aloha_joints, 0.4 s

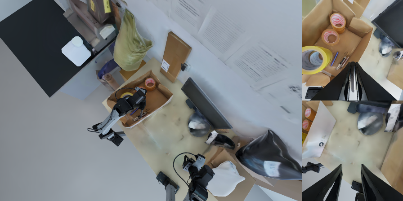R joints 2 75 94 -83 -19 -2, 263 -247 294, 40 34 -85, 20 -94 -28, 43. L joints -13 105 132 -90 1 -33, 377 223 321, 45 -12 -89, 28 -92 26, 14. Camera 265 62 1235, 16 13 -98, 61 -79 0
[-0.223, 1.825, 2.310, -1.577, 0.021, -0.570, 0.14, 0.028, 1.309, 1.635, -1.453, -0.333, -0.030, 0.44]

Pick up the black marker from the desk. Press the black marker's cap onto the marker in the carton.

[-0.207, 1.916, 2.223, -1.518, 0.012, -0.361, 0.00, -0.140, 1.332, 1.712, -1.496, -0.148, -0.174, 0.45]
